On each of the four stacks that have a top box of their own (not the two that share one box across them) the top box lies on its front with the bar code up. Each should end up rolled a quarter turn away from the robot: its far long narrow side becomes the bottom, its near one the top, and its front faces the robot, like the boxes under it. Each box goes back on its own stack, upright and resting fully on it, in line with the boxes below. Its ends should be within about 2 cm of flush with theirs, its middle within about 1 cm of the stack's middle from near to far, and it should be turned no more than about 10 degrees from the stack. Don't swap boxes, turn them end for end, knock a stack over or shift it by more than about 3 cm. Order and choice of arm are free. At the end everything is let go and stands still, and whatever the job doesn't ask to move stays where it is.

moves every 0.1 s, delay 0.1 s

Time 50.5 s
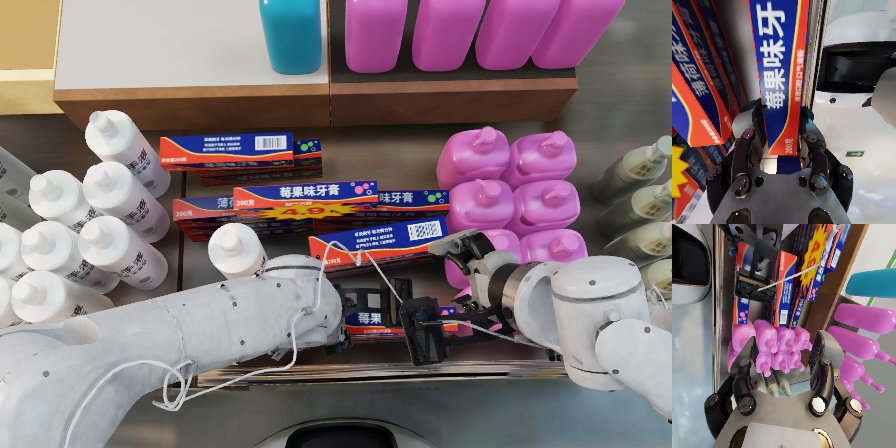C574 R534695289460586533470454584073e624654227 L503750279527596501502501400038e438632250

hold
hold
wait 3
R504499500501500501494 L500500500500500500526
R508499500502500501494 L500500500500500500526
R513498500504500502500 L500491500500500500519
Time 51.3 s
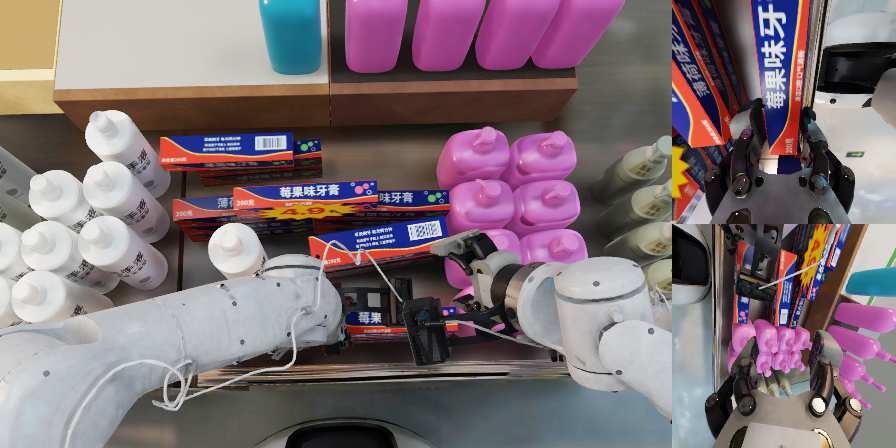C574 R535695289460585534471453583070e625655226 L503750280527596502502501400051e438631250

R515498499505500503500 L500481500
R517498499505501504500 L501470502
R517498498505501504500 L502465504
R512499499504501503500 L502473504
R510499499504501503500 L505477513502499500500
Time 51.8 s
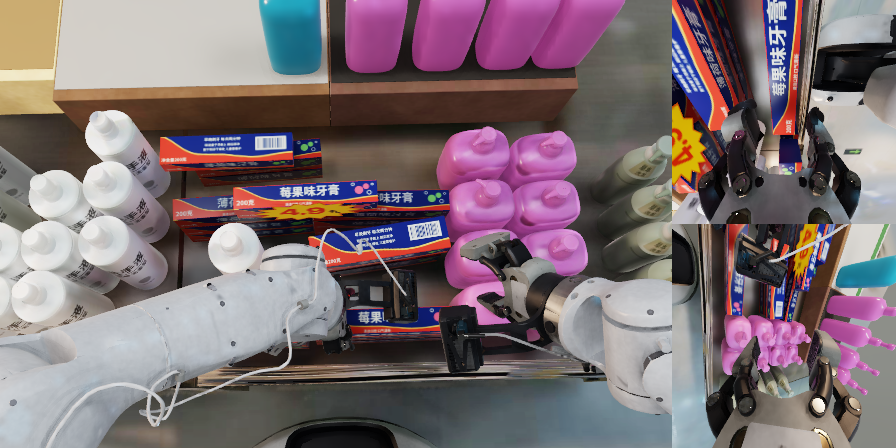C574 R543694289456579542475444579068e631663216 L503739280527596501502501400062e437626246

R511498499504500503500 L507476520503498500500
R512498499504500503500 L510474524504498500500
R512499499504501503500 L511479527505498501500
R512499499504501503500 L513484531507497501500
R512499499504500503500 L513486530508496500500
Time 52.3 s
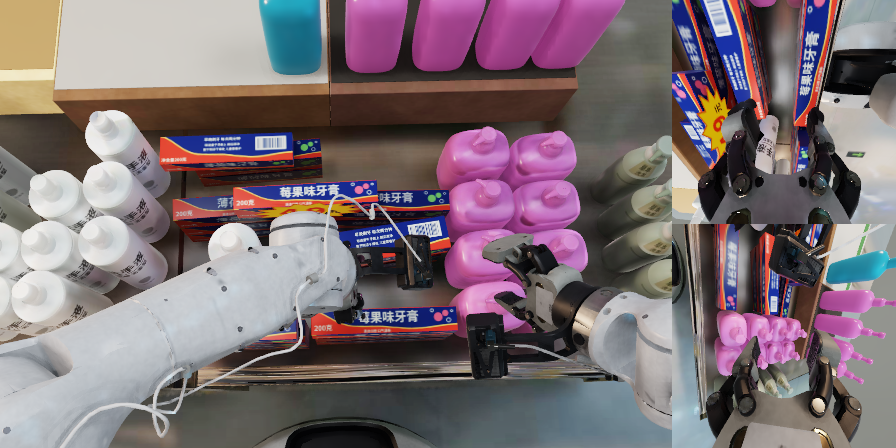C574 R548693289452574547478438575068e634668209 L506729290526596507505506400062e439624244

R513499499504500503500 L513492531508496500500
R513499499504501503500 L513498531507496501500
R512498499504501503500 L511502528506497501500
R508499499 L507502519504498501500
R507500499502500501500 L503509511503498501500
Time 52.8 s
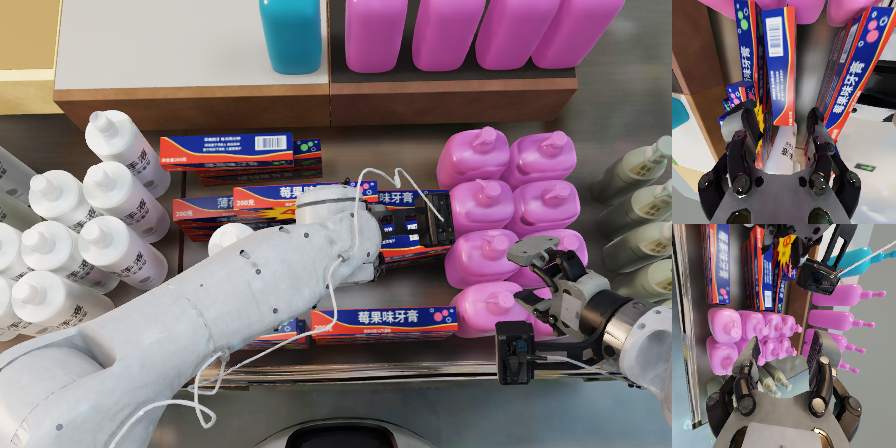C574 R555693289449567553482431570068e636674199 L513725306524595522511520403062e446626246

R507499499502500501500 L501515506
R507500499501501502500 L500516503501499500500
R505500500 L501513504
R504500500501500501500 L500511502
R504500500 L500509502501499501500
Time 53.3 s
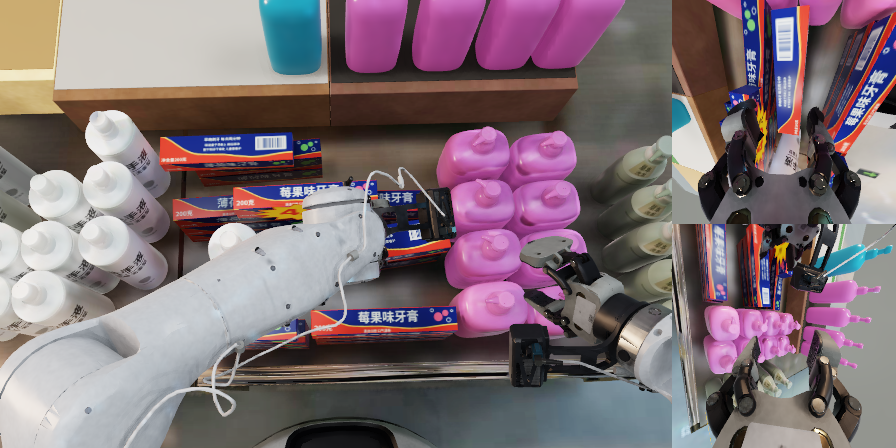C574 R558692289447564556485428568068e636677195 L514731311523594526514523404062e449629248

R504501499501500501500 L500508503
R504501500 L501508501
R504501499 L500508502
R503501500 L500506502501500500500
L499504501
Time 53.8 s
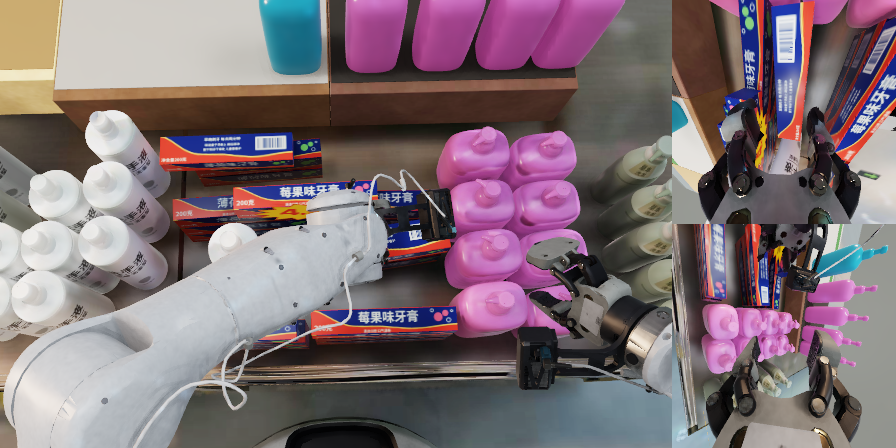C574 R560692288447563556485427567068e636678193 L514734312523593528514525404062e451632250

L499502499
L499501499
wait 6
L500515499
L500527499
L500528498
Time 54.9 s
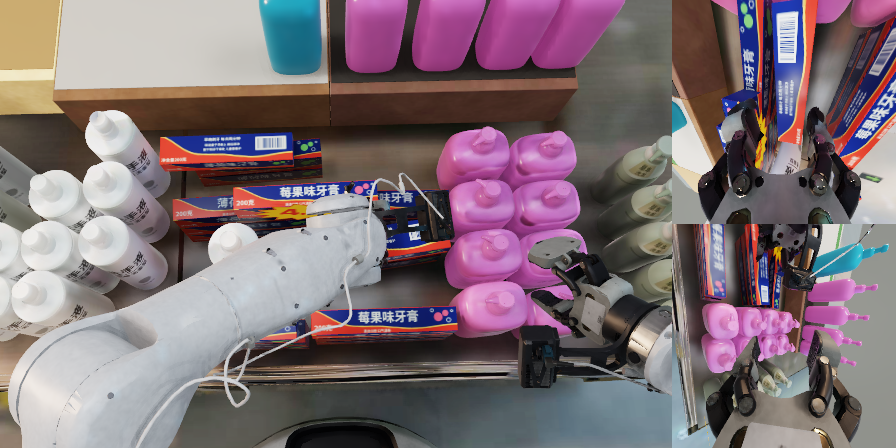C574 R560692289447563556485427567068e636678192 L514738312523593528514526404062e451633251

L500521500
L500517500
L500515500
L501512500
L501509501
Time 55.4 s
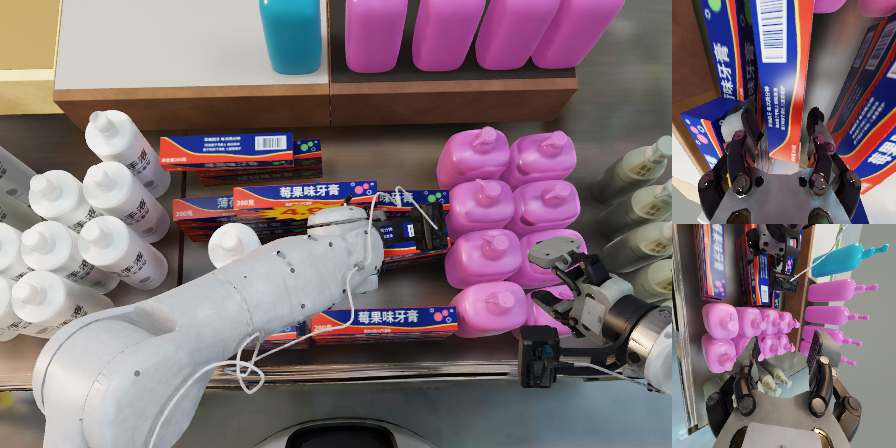C574 R560692289447563556485427567068e636678192 L514748312522593528514525404062e453639253

L501508501
L501507501
L501507500
L501508499
L501506499e496507504
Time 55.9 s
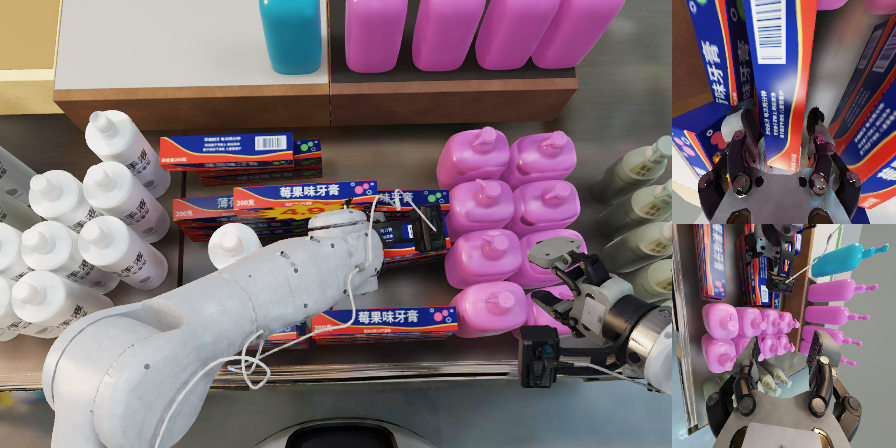C574 R560692289447563556485427567068e636678192 L514752312522593528514526404062e454641254

L500503499e496505503
hold
hold
hold
hold
R497500500501500500500 L501500500500499500473
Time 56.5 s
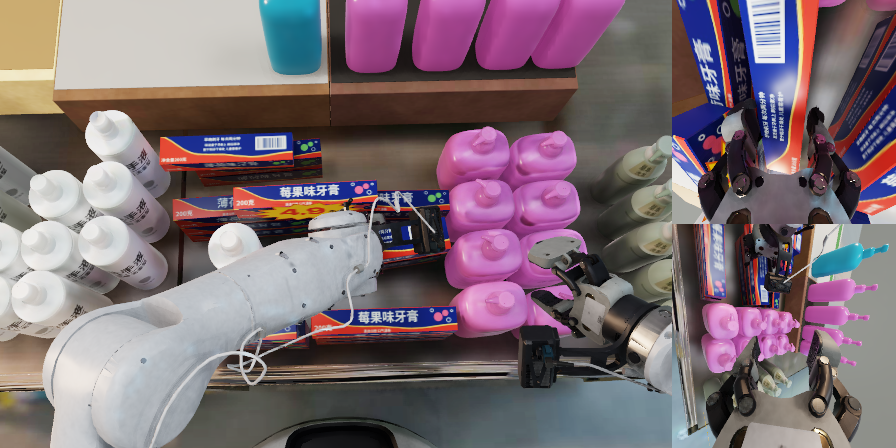C574 R560692289447563556485427567068e636678193 L514753312522593528514526404062e453643255

R494501501501499499500 L501500500500500500473
R489502502501498498500 L501500499500500500480
R485503503501498497500 L501500499500500500482
R483504502500497495500 L501491499500500500483
R481504502500496495500 L501482499500500500483
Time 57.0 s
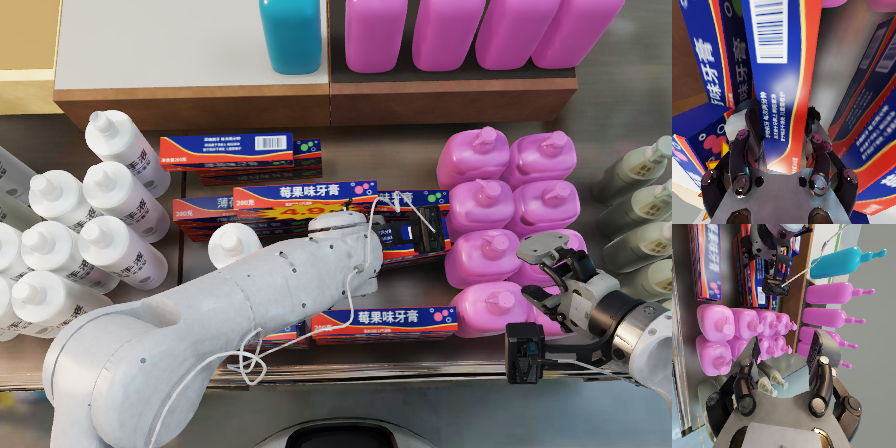C574 R557692290448563557483426565068e636677195 L514753312522593529515526405053e453643255

R481503503501497496500 L501469502
R483504503501497496500 L501462503
R487503500500497496500 L502470503
R487503501500498496500 L501478500496499496490
R483502503501497495500 L499480497490497494490
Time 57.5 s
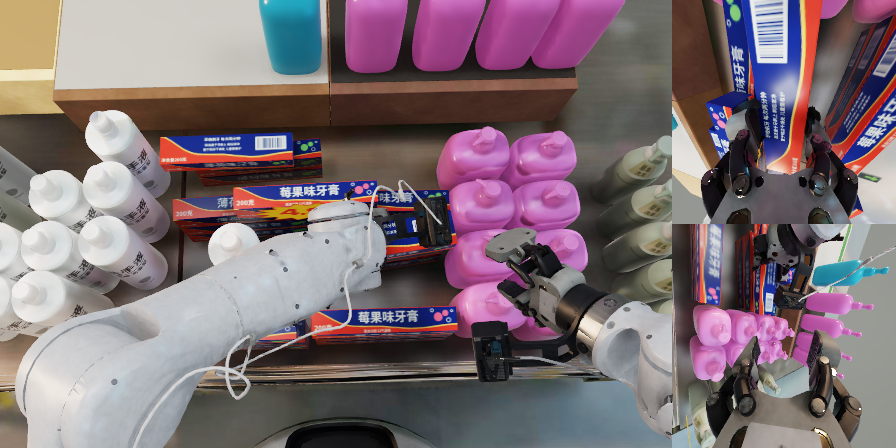C574 R549693292450567556474427563068e635671205 L514741311523594526515523404053e450636252

R481503503501496495500 L497481501488495492490
R481503503501496495500 L498486501487495490490
R482503504501497495500 L496490500487494490490
R482503504501497495500 L495491500487494491490
R482505504500497495500 L495491500486495491490
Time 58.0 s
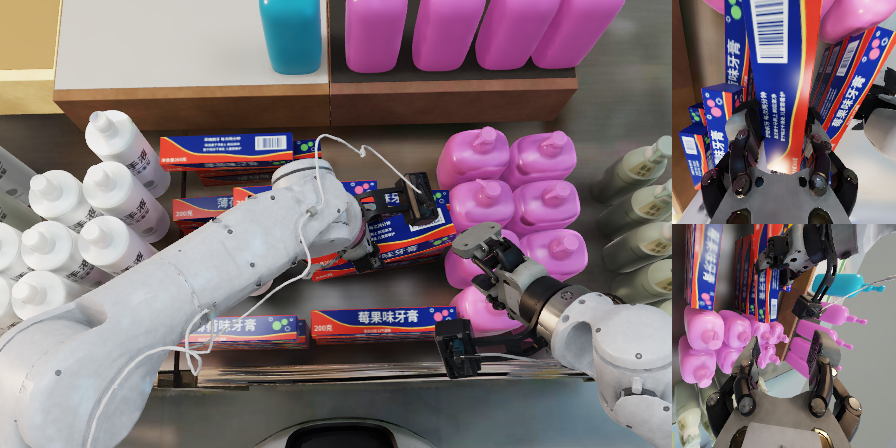C574 R540694293453569555464428560068e632665215 L512735308536593506525497403053e442638254

R482505504500497495500 L495491501486495490490
R482506504501497495500 L495490501486494490490
R482506505501497495500 L496490500486494491490
R484508506500497495500 L497490500487495491490
R485509507500497495500 L497490500487495490490
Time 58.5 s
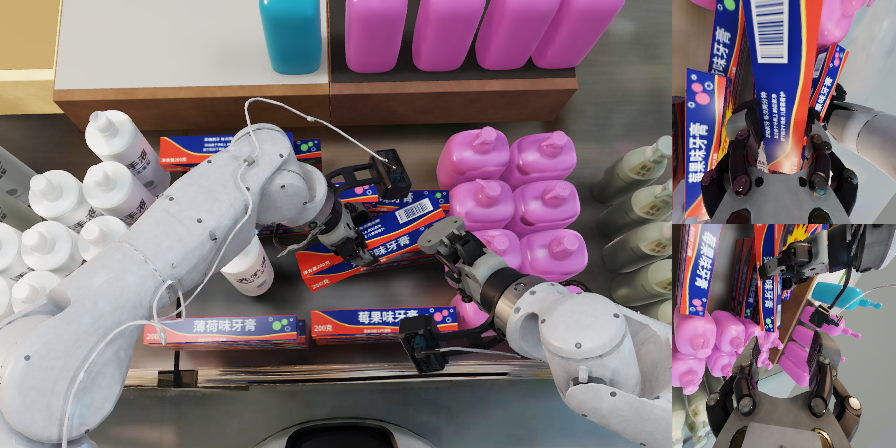C574 R531696296457572554454431556068e627660225 L510731305552585486530467411053e435645256

R488512508500498497500 L495486499488495492490
R490514509 L494483498491496494490
R490520512 L494479498496498496490e484501497
R489522514 L493479497e484496496
R490522512 L495481496
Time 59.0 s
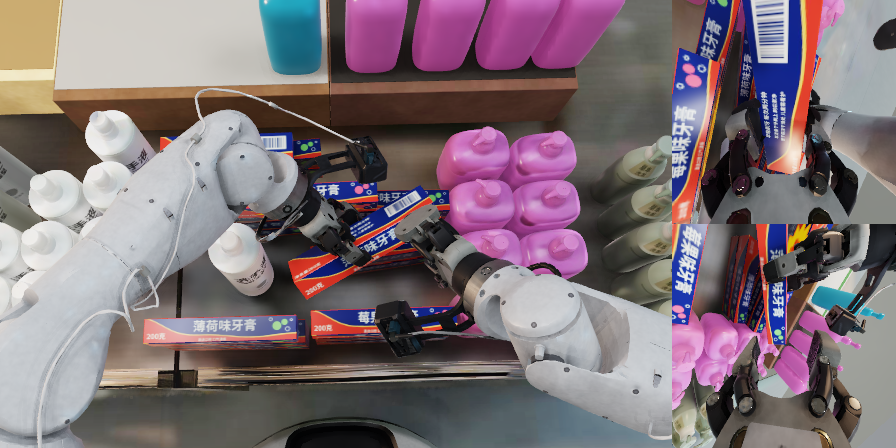C574 R526701301458573554451432554068e622658232 L508725303561576477531450419053e429649256

R493513506 L498487498
R494511504 L500493501
R494510506 L501497501
R495511505 L501497501
R495509504 L501497501
